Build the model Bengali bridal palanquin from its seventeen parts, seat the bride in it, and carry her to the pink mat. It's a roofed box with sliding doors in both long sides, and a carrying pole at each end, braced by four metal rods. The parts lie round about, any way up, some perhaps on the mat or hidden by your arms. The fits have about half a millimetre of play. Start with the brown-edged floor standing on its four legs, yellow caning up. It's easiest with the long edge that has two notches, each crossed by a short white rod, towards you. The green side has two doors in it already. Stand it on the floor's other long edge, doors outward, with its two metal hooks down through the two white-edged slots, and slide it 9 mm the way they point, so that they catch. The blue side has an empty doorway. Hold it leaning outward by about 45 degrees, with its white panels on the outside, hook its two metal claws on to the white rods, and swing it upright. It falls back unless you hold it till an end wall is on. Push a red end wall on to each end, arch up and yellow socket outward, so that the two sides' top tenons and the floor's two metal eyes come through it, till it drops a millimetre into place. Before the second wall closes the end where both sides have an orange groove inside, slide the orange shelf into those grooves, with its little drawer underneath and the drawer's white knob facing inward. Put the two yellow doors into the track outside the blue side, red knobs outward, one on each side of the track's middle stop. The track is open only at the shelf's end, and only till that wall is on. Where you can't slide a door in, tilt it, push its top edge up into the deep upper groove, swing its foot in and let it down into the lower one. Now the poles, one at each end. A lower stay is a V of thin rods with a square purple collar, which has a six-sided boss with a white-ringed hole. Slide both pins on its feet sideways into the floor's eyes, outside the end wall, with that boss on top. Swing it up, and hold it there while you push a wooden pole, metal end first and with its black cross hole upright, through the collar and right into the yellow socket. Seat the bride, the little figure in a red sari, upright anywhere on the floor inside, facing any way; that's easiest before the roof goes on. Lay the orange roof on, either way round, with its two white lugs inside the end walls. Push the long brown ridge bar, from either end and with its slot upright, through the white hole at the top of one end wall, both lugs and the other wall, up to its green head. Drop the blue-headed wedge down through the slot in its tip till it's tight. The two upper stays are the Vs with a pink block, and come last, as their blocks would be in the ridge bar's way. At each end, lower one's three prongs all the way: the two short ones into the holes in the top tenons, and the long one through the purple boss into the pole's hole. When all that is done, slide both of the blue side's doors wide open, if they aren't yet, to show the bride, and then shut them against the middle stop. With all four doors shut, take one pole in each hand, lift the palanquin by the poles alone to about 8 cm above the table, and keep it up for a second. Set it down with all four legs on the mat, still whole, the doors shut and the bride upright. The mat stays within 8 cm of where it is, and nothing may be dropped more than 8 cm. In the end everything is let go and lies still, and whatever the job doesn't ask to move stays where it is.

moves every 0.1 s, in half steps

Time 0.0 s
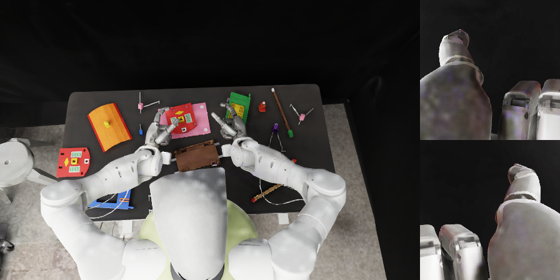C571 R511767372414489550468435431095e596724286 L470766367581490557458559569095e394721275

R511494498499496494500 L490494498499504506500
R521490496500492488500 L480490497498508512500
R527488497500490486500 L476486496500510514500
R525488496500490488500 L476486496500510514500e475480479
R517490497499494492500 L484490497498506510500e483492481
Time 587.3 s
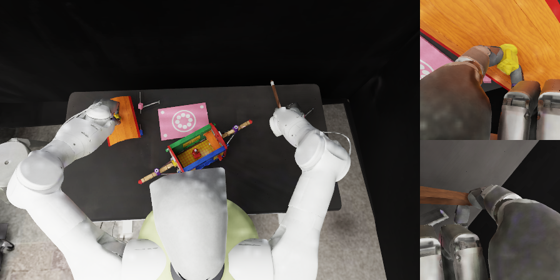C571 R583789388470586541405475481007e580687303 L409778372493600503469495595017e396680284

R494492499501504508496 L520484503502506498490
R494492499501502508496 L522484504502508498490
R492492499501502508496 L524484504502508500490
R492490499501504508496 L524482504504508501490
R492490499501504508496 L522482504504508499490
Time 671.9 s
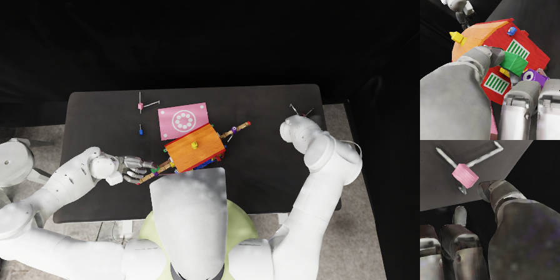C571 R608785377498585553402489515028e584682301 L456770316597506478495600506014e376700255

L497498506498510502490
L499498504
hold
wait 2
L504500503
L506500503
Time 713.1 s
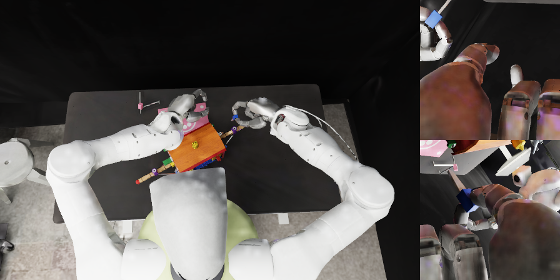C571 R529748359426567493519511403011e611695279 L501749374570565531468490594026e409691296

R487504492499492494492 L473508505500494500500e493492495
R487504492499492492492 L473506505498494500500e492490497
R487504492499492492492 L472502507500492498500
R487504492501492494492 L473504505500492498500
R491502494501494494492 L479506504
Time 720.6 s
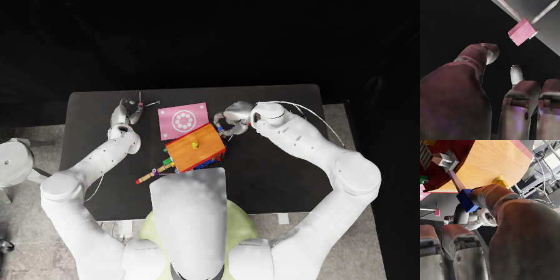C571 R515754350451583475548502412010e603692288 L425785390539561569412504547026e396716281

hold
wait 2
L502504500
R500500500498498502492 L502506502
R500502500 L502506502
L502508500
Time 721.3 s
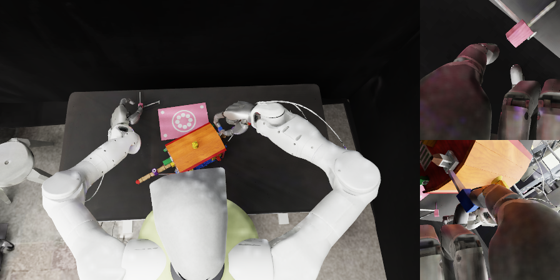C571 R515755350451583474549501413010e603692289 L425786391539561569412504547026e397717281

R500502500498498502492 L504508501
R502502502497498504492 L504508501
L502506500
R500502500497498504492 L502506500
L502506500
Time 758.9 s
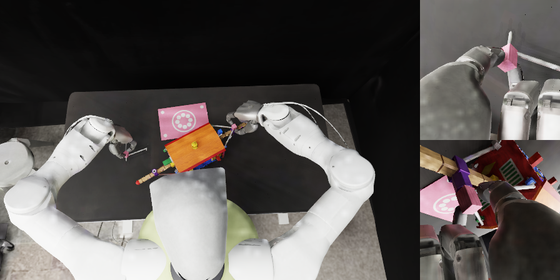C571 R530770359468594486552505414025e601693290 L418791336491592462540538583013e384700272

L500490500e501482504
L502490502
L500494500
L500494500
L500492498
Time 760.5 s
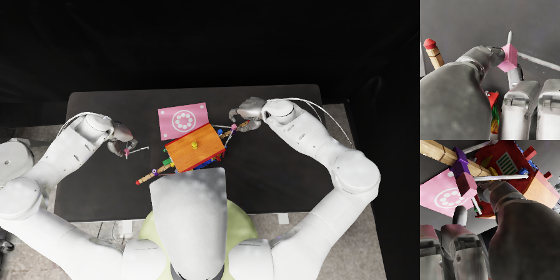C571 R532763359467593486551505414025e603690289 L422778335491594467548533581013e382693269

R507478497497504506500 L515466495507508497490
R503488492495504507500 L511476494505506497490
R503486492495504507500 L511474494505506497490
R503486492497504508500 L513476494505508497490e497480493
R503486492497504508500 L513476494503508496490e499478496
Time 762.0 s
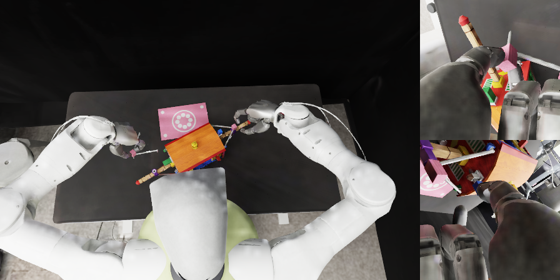C571 R535754353447582480540503408025e610691280 L433762328495598480566518573013e378685261

R504492489494506511500 L517482485505508495490
R504490491494506511500 L515482486505508495490
R502490490494504509500 L515482486505508495490
R502490490494504509500 L517482485505508495490e498488489
R501494492497504508500 L510488490503506496490e501484496
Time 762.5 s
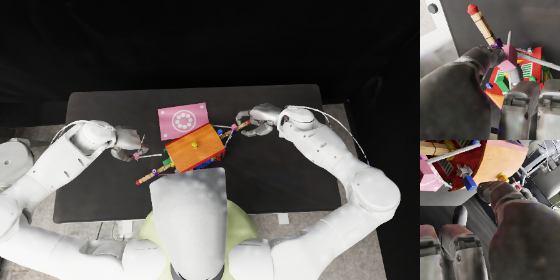C571 R535752350438575478535502406025e613692277 L437757324498599485573511568013e377684257

R501494492497504508500 L510488492503506496490
R501492492494504509500 L517488485503508496490
R502492490494504509500 L518488481505510497490
R502492488494506509500 L518488481505510495490
R502490490494506509500 L517488483505508495490
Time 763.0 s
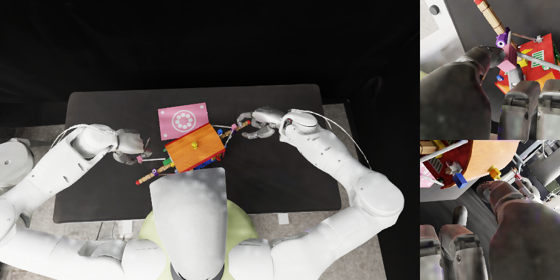C571 R536750348431569477531500405025e615693273 L442754320501599489578506562013e376684255

R501490492494506509500 L515488482505508495490
R502492490492506511500e509514485 L518496481505508495490
R502494490492506511500e509514485 L518504481503508494490
R502496490490506510500 L518506481503508494490e499492496
R500494490490506508500 L518506479503508494490e499490496
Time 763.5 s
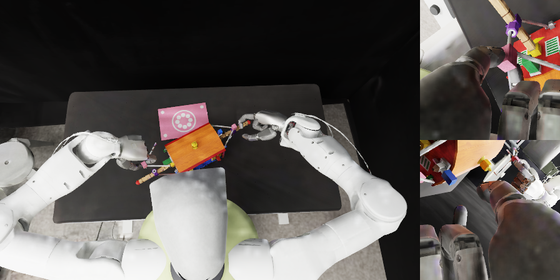C571 R536748345424561476526495404025e617694270 L447754315505600492583500556013e375684252

R500496490492504509500 L520502481505508495490
R501496494495504507500 L514502488503506496490
R500496490490506510500 L511512498
R499494486485510516500 L512522502500502498490
R501494484483510515500 L514522502
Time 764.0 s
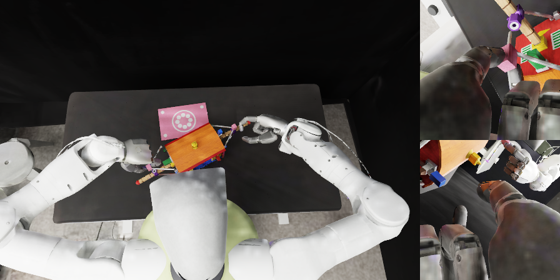C571 R536746342417549476521487403025e618695267 L450757313508600494585496553013e376684253

R501496482478510519500 L508512501
R500498480474512522500 L502504498
R498500479472514521500 Le504486503
R495500481472514519500 Le503484505
R495502481470512519500
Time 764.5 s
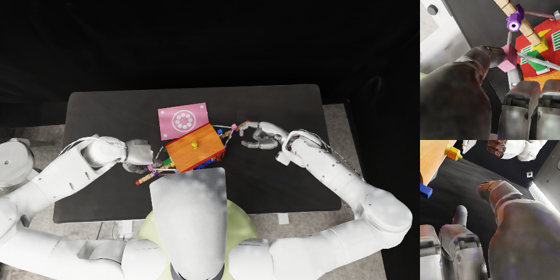C571 R535745337406526477514467407025e620697263 L451758313508599494585496553013e377682255

R497504481470512519500
R495506481470512519500
R495508483470512519500
R495508483470510519500
R493508483468510519500 Le505482505
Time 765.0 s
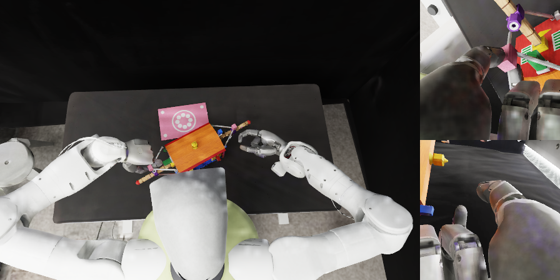C571 R533747332401503483512444418025e621698260 L451758313508599494585497553013e377681255

R493510484468510519500 Le505480505
R495512485468510519500
R493512484469510517500
R493512484469510517500
R492512486469510517500
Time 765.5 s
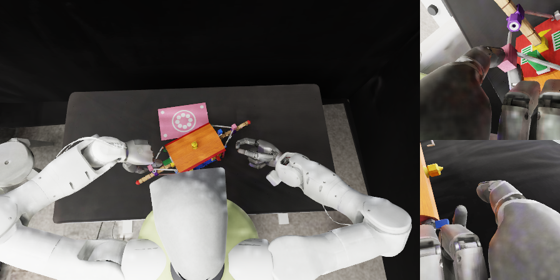C571 R531749328402482495517424437025e621699259 L451758313508599494585497553013e377679256

R490512486469510517500
R491512484468510519500 Le505482505
R491514484468508519500 Le507480505
R488514486467508516500
R486514485467508516500
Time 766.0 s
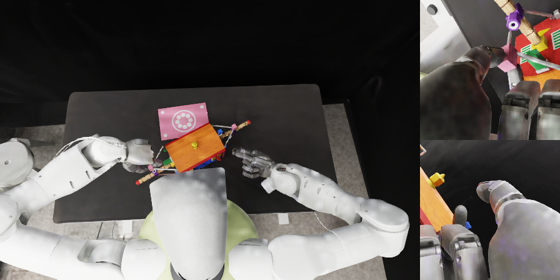C571 R529752325406467511526412460026e621700259 L451758313508599494585496553013e378677256

R486516485469508517500
R485516483469508517500
R483516483467508516500 Le507480505
R482516485467508516500 Le507478505
R489510492482504509500
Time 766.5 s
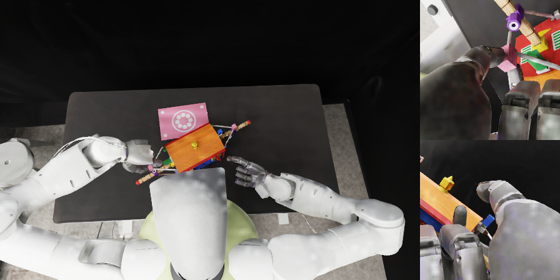C571 R525756321413459529538409484026e620702260 L451758313508599494585496553013e379675257

R489510492483502507500
R484514487473506514500
R488512490480504509500
R487512492482502509500 Le509480506
R484516489476504512500 Le509478508
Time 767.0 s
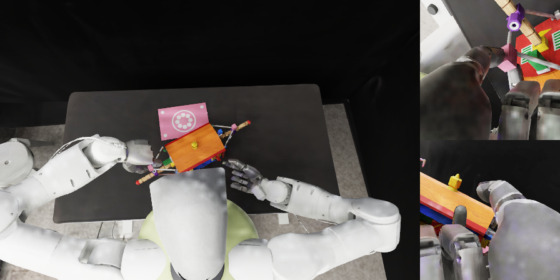C571 R522759319419458540546411500026e619704262 L451758313508599494585496553013e380673258

R484512487478504510500e498514502
R484512489480502509500
R482516489478504510500
R481516491478504510500
R481514491478502510500 Le509480506
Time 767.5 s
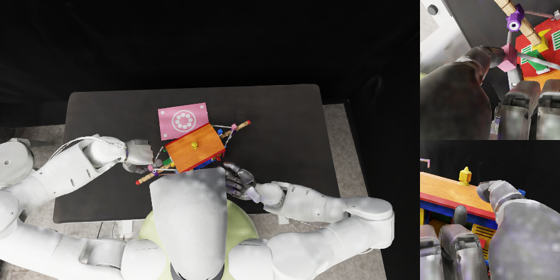C571 R517763316424459551555418516026e618708264 L451758313508599494585496553013e380672258

R480514488480500511500 Le511478508
R478516488480502511500
R485512493487502506500
R485510493487500506500
R481514491483500507500
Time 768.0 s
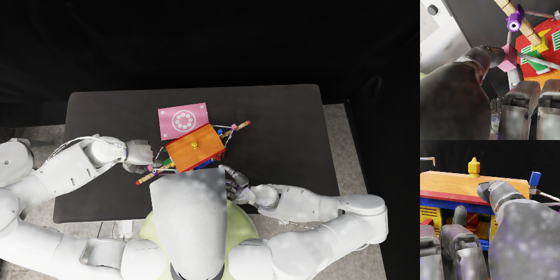C571 R512766314428462558561426528026e616711267 L451758313508599494585497553013e381670259

R477516490480500509500
R481512493484500507500 Le509484506
R481512493486500508500 Le509484506
R479514490483500507500
R477516490482500509500
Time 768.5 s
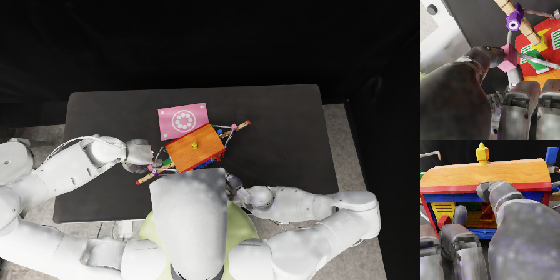C571 R507770311431467564567436539026e613714270 L451758313508599494585496553013e382668260

R479514490484500507500
R479514490483500507500
R477516490482500509500
R477516492482500509500
R479514492484500507500 Le508488503
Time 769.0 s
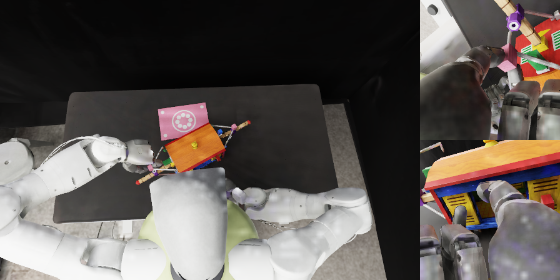C571 R502773309433472569571449548026e610719273 L451758313508599494585496553013e382668260

R487508494491500503500 Le507486505
R489506494491500505500
R485510495489500506500
R485510495489500506500
R487510494489500504500
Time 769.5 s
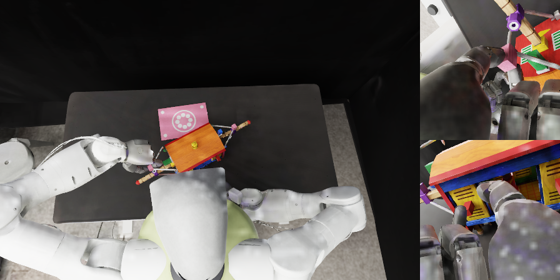C571 R498776308435476572574457552026e607721274 L451758313508599494585497553013e383667260

R487510494489500504500
R487508494491500505500
R491506496493500503500
R492506497493500503500
R492506497493498503500
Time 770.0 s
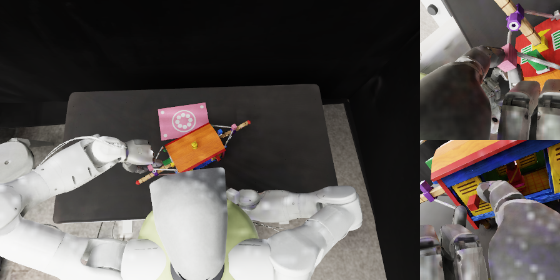C571 R496777307436479573575463555026e605724275 L451758313508599494585496553013e383666260

R492506497493498503500 Le508488503
R492506497 Le508488503
R492506497496500501500
R494504499494500501500
R494504497493500503500
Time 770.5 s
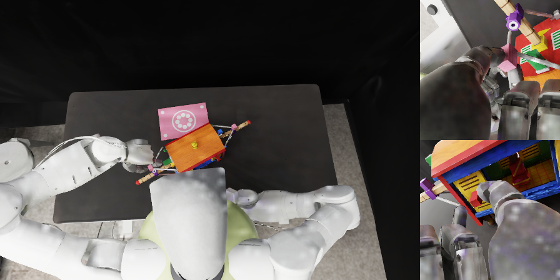C571 R494779306436481574575467557026e604725276 L451758313508599494585496553013e384665261

R492504497
R492504497496500501500
R494504499496500501500
R494504497496500501500
R494506497495500503500
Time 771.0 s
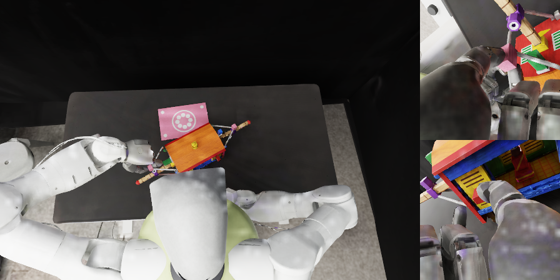C571 R492780306436483575576471558026e603726276 L451758313508599494585496553013e384665261

R494506497495500503500
R494504497496500501500
R496502499
Le506492503
Le506492503
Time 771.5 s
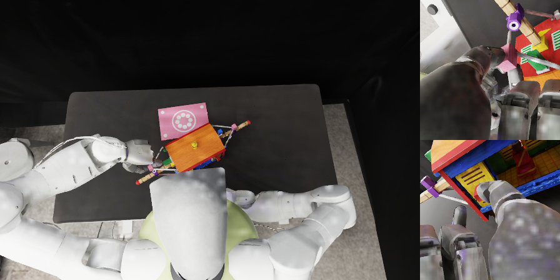C571 R492780305436483575576473559026e603727276 L451758313508599494585496553013e385664261

hold
hold
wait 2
L502502502
L504504503502500498490
L504506501
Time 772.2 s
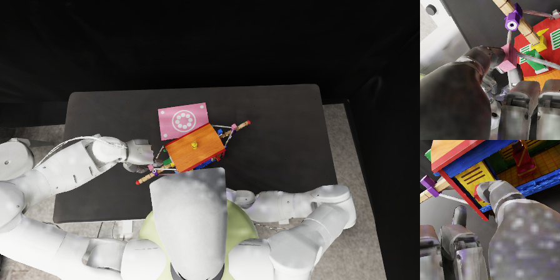C571 R492780305436484575576473559026e603727276 L452759314508599495585496553013e385664262

L502506500502502498490
L502506502
L502504502
L502504500
L502506500
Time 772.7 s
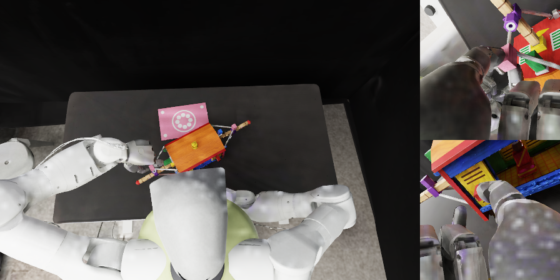C571 R492780305436484575576473559026e603727276 L452760314509599495585495552013e385665263

L500508500
L500508500
L500508502e509490508
L500506502e511490508
L500506500
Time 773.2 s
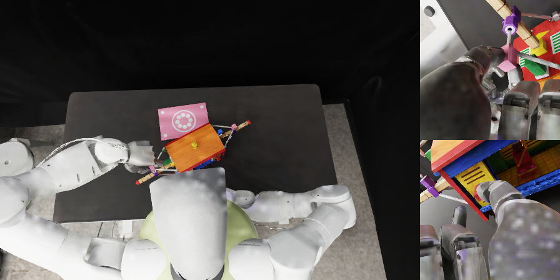C571 R492780305436484575576473559026e603727276 L452762314509599495585495552013e386664265

L500506500
L500508500
L500508500
L500508500
L500506500
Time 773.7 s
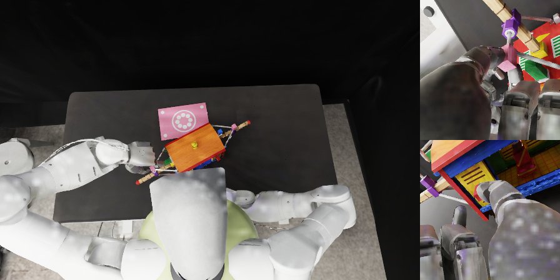C571 R492780305436484575576473559026e603727276 L452764314509599495585495552013e387664266

L500506500e511490508
L500506500e512488510
L500506502
L500508502
L500504500
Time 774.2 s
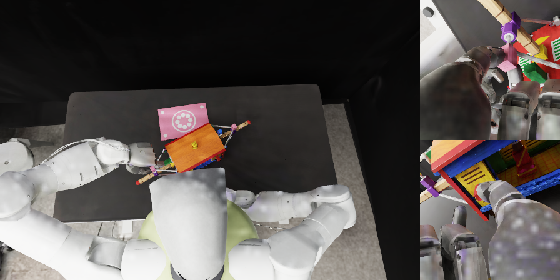C571 R492780305436484575576473559026e603727276 L452766314509599495585495552013e388664268

hold
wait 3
L500504502500500498490
L502506502501502496490
L502506502
L500506500
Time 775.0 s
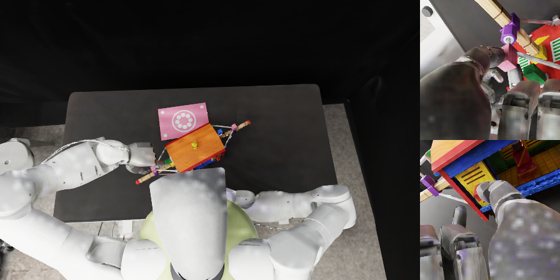C571 R492780305436484575576473559026e603727276 L452767314511599496586493551013e389664268

L500506500
L500506500e510494512
L500504500e512492510
L500504502
L500506502
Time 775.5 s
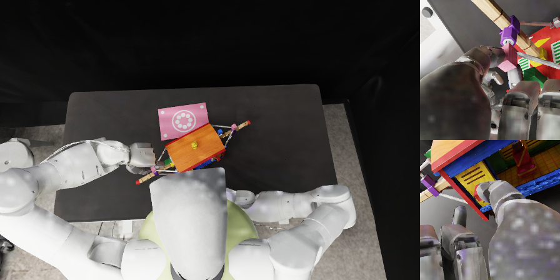C571 R492780305436484575576473559026e603727276 L452768314511599496586493551013e390664270

L500508500
L502504500
L500504500
L500506500
L500508500e512496512
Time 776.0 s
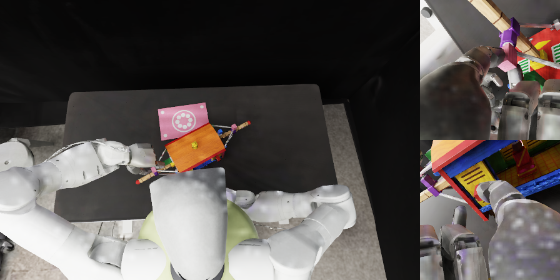C571 R492780305436484575576473559026e603727276 L452769314511599496586493551013e390664271

L500506500e512492510
hold
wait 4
L500502500
L500504500
L500504500
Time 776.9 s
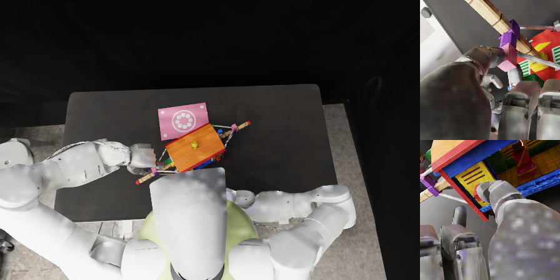C571 R492780305436484575576473559026e603727276 L452770314511599496586493551013e392663272

hold
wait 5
L498498500500500500514
L498498500500500500514
L498500498500500500511
hold
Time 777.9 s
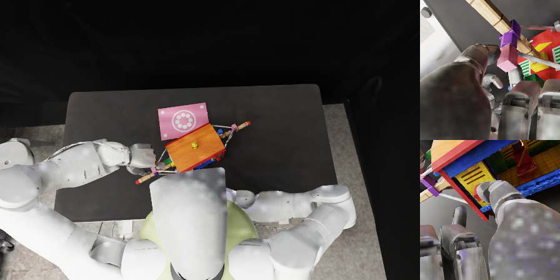C571 R492780305436484575576473559026e603727276 L452770314511599496586493551022e391663272

hold
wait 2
R495502503 L500488502
R492504509 L498476502
R492504513 L496472501
R492504513498500502500 L498472502
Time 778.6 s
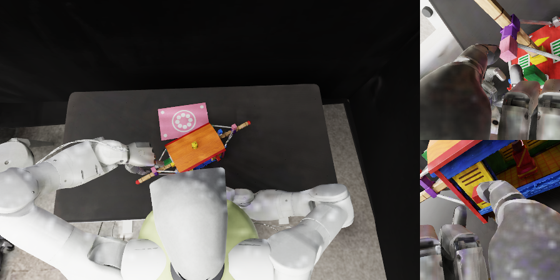C571 R490781307436484575576474559026e601728277 L451766314511599496586493551022e391661269

R492502511 L498472502
R489504516 L494476501492492497500
R486506522500502500500 L492480501485486493500e501490492
R487506518 L494484499487488496500e503492494
R501504516 L494492499483484495500
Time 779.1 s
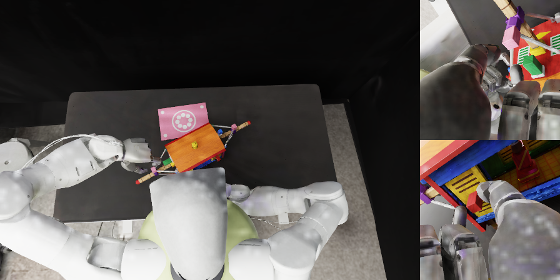C571 R488782312437484576577474558026e599729279 L450760314515598487580495559022e390659266

R515502519 L490500498477476490500
R523502518 L491502496475474490500
R524500514 L491500496473474489500
R524500514 L491500496473476489506
R525500517 L491502496475476490506
